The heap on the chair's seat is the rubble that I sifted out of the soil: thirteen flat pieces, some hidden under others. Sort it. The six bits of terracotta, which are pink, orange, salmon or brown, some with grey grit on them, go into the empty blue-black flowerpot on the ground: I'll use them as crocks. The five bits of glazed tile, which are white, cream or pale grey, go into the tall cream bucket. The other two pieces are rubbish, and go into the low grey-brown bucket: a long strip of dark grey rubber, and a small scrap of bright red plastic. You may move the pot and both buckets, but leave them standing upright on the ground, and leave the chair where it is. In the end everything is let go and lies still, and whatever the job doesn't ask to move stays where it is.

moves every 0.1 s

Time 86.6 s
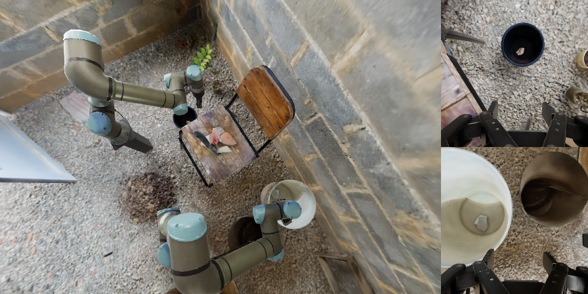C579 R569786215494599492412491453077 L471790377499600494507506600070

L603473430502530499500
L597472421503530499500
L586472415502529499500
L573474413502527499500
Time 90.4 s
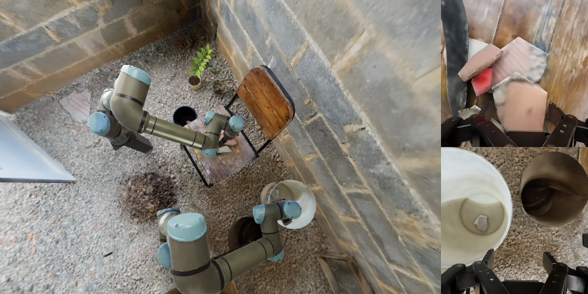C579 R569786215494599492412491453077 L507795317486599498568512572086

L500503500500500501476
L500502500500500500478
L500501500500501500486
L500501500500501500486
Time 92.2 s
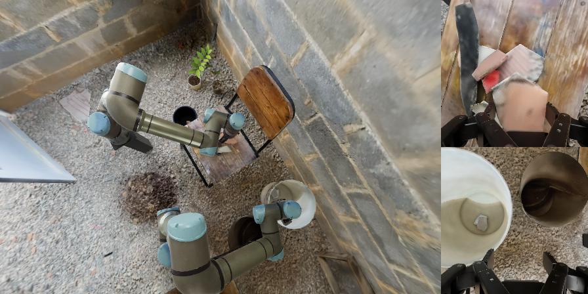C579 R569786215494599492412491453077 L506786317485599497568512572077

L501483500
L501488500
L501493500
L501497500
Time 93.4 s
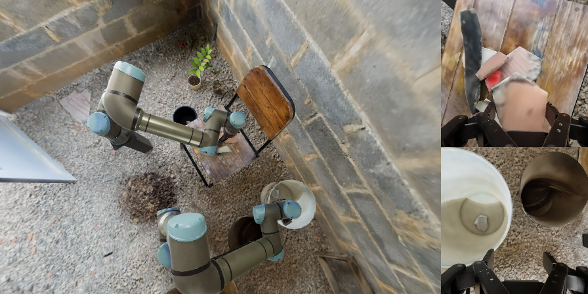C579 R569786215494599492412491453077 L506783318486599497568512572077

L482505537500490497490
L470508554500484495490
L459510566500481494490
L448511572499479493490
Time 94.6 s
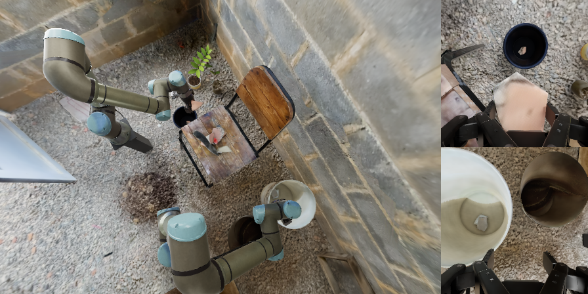C579 R569786215494599492412491453077 L452792373511599495513504599077

L497501502
hold
hold
L499502499
L499502499
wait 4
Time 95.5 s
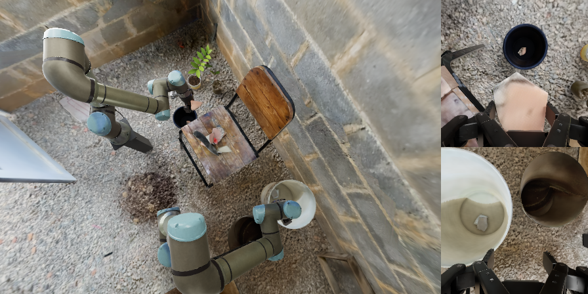C579 R569786215494599492412491453077 L452792373511599494513504599077

L500506501500499501490
L499523506500496502490
L495547512499491503490
L489570517499487503490
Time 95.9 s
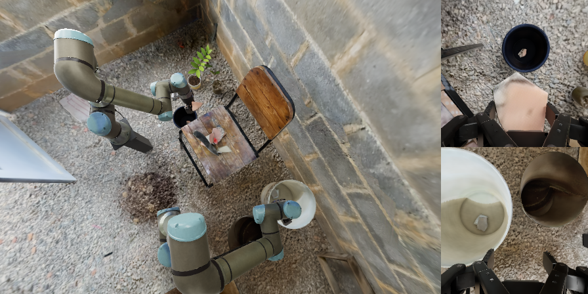C579 R569786215494599492412491453077 L451803376509599494506505600077

L479587519499484504490
L470596519499482505490
L459598518499481506490
L451594514498482506490
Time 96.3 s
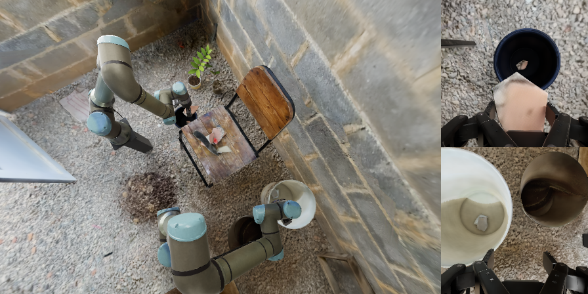C579 R569786215494599492412491453077 L439837382504600494483506598077

L446585510499483505490
L449570506499485504490
L456552503499488504490
L471531502499493503490
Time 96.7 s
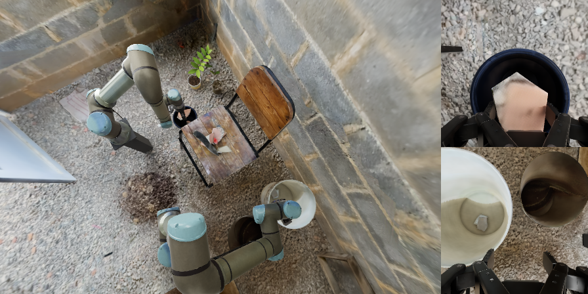C579 R569786215494599492412491453077 L422861384500600493466506594077

L487513501500497501490
L497503501
hold
hold
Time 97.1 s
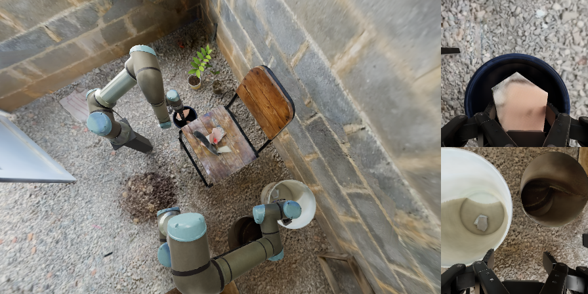C579 R569786215494599492412491453077 L420863385499600493464506593077

hold
L502509500500498500490
L508532498500495500490
L513560496501491499490
L511578493501490498490
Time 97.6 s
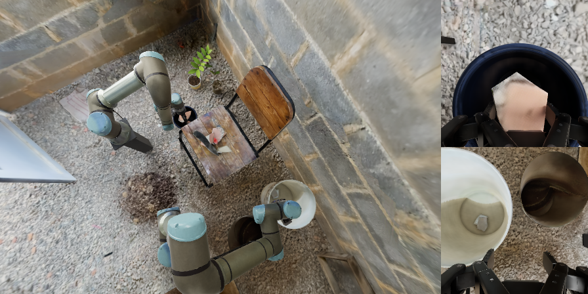C579 R569786215494599492412491453077 L423877384500600494457506590077

L504576493501490498490
L500554494500493499490
L500526497500496500490
L501506499
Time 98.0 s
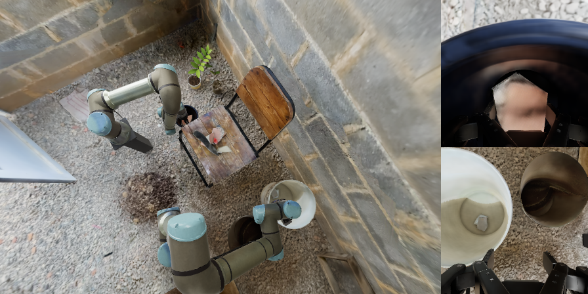C579 R569786215494599492412491453077 L423895382502600494450506587077

hold
hold
hold
hold
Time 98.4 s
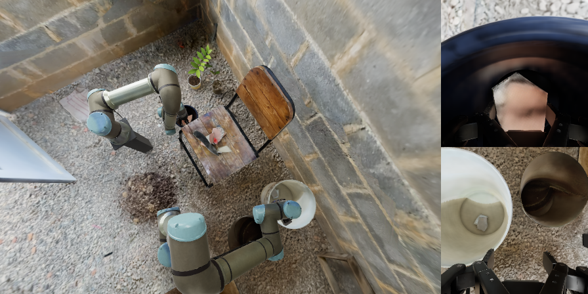C579 R569786215494599492412491453077 L423895382502600494450506586077

L501500500500500500514
L501501500500500500510
L501500500500500500510
hold
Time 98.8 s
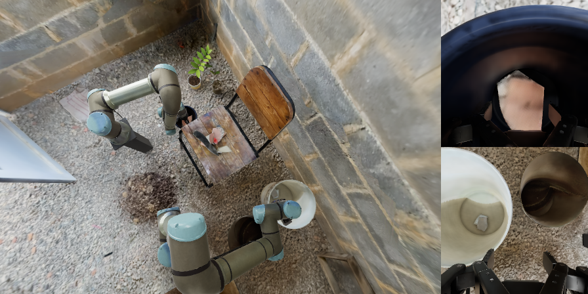C579 R569786215494599492412491453077 L423895382502600494450506586087

hold
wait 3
L502496501
L508485504499498499500
L516469509498496498500
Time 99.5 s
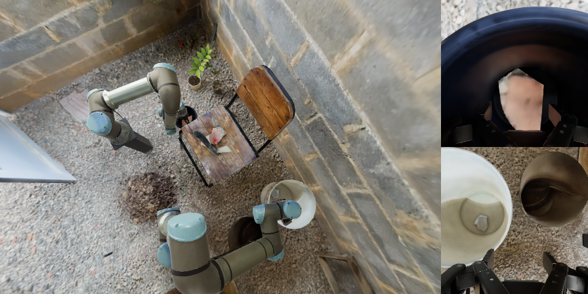C579 R569786215494599492412491453077 L425892383502600494449507586087

L522452514496494498500
L524438518496492498500
L524425521495491497500
L520415522495489497500
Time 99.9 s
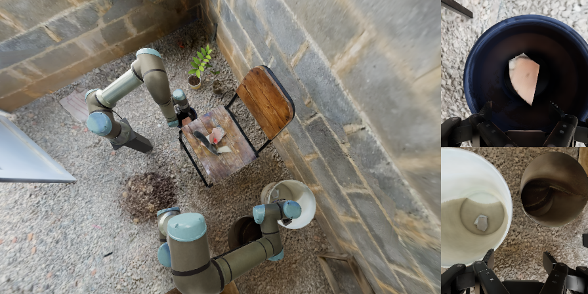C579 R569786215494599492412491453077 L433868389506599489441513580087

L514408522494489496500
L505405521494489496500
L497406519495489496500
L491409515495489497500
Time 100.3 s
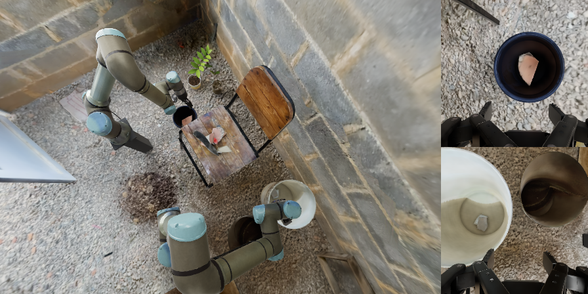C579 R569786215494599492412491453077 L435834396512598483431521569087

L486417511495490497500
L483428507495492497500
L483441504496493497500
L485456502498494498500
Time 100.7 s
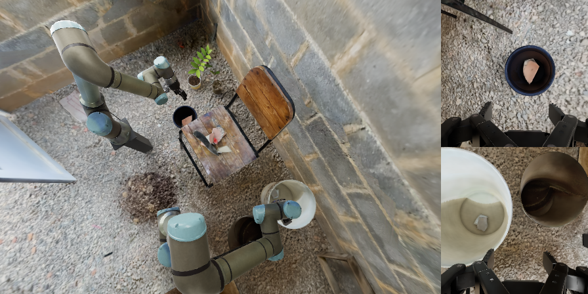C579 R569786215494599492412491453077 L429809399518596479425527561087

L490474501499496498500
L495489500
L499498500
hold
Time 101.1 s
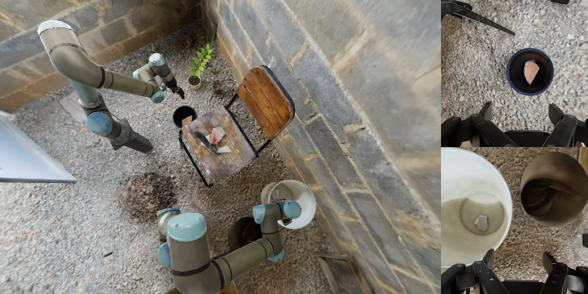C579 R569786215494599492412491453077 L427804399519596479424528559087

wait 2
R497499508500497500500
R485495529501489500500
R467489558502479499500
R446484584503470499500
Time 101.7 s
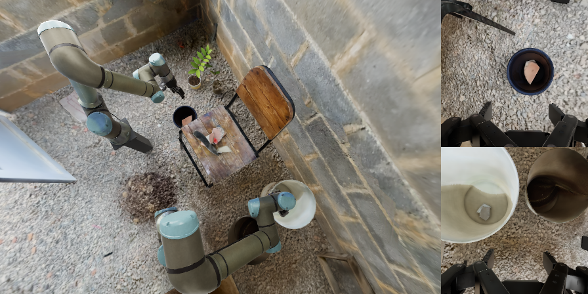C579 R562784229496600493422492438077 L427804399520596479424528559087

R427480599504463499500
R408479603504457500500
R394478597504455500500
R387480585503456500500
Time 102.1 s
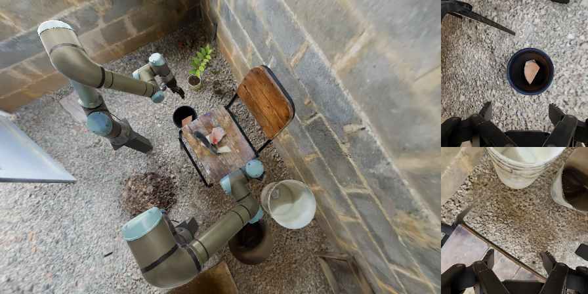C579 R528776265499600496464496407077 L427804399520596479424528559087

R388481568504459500500
R398484551503464500500
R418488534503471500500
R448493519501482500500
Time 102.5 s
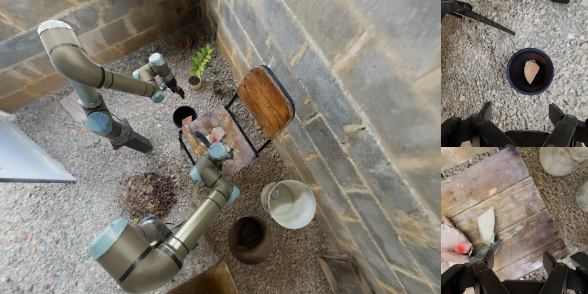C579 R493770283500600500507500400077 L427804399520596479424528559087

R477497507501492500500
R495499501
hold
hold
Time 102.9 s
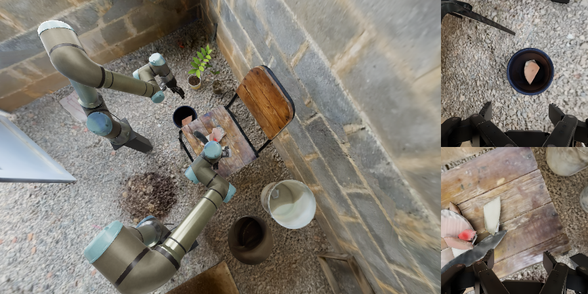C579 R490770284500600501511501401077 L427804399520596479424528559087

hold
R506507512500502503500
R520525537502505508500
R533543558503508513500
R531543552503507511500
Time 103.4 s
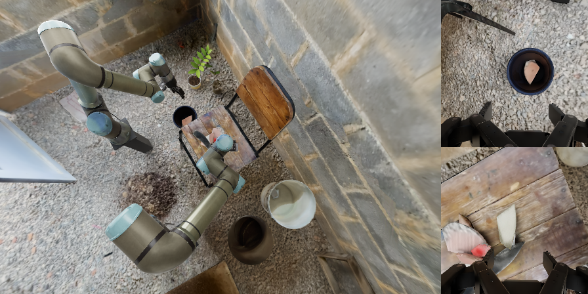C579 R497779298490599504505504400077 L427804399520596479424528559087

R516525528501504506500
R504508507
hold
hold
hold
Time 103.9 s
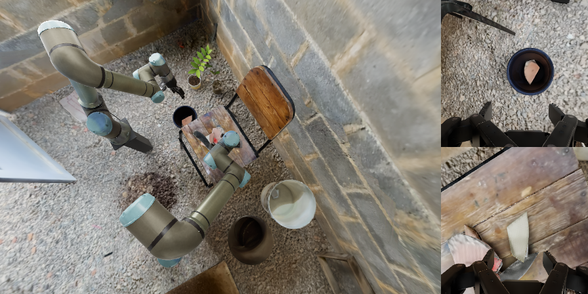C579 R500783302487599505502505400077 L427804399520596479424528559087

R503505500500499499482
R506510501499497498482
R508513501499496496482
R508513501499495496500
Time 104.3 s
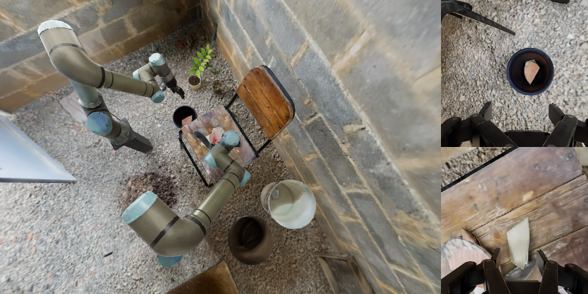C579 R502786302490599503506504400058 L427804399520596479424528559087

R508513501499495496500
R507514500499495497500
R504514501499497498500
R501514501
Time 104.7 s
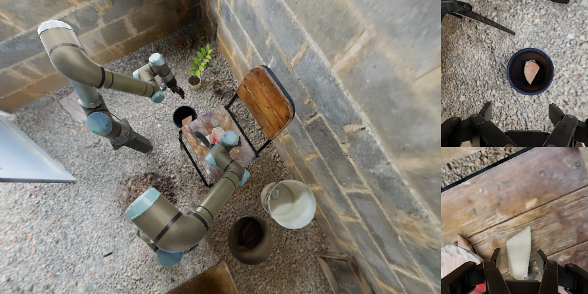C579 R504791303493600502511503401058 L427804399520596479424528559087

R498513500
R498511499
R499507499
R499505500
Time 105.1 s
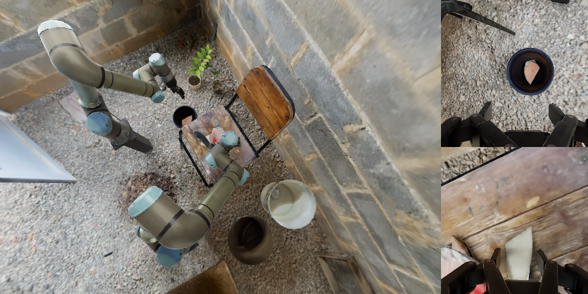C579 R504794303493600502511503401058 L427804399520596479424528559087

R499503500500500500460
R500502500500500500460
R500501500500500500460
R500501500500500500460
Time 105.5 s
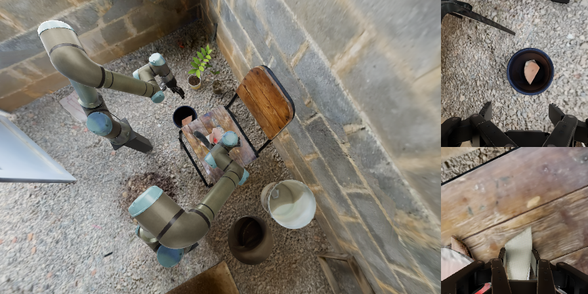C579 R504795303493600502511503401042 L427804399520596479424528559087

R499501500500500500460
R500501500500500500460
R500501499500500500460
R499501499
R499501499
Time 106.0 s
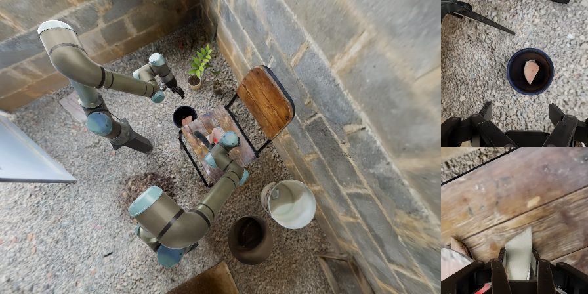C579 R504795303494600502511503401041 L427804399520596479424528559087

R499500499
R499500499
R499495499
R499489499
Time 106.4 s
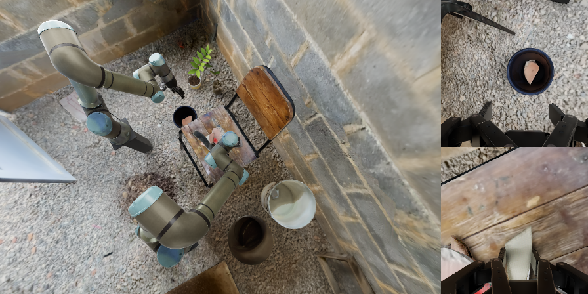C579 R504794302493600502511503401041 L427804399520596479424528559087

R500484500
R501482501
R501483501
R501483501
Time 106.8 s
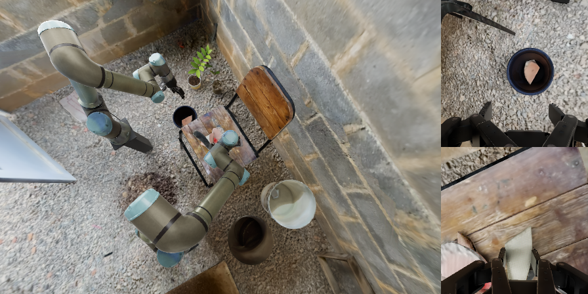C579 R504789302493600502511502401041 L427804399520596479424528559087

R501483501
R501483501
R500483501
R501482501
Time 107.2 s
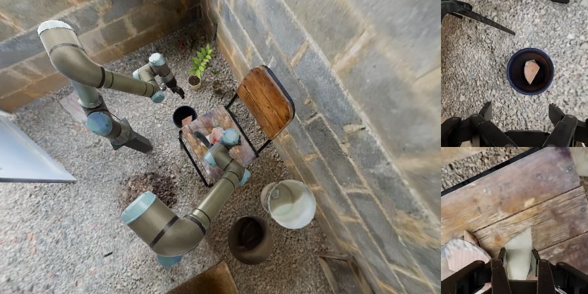C579 R504784302493600502511502401041 L427804399520596479424528559087

R500488501
R501493501
R500498501
R500498501
R500498500
R501498500
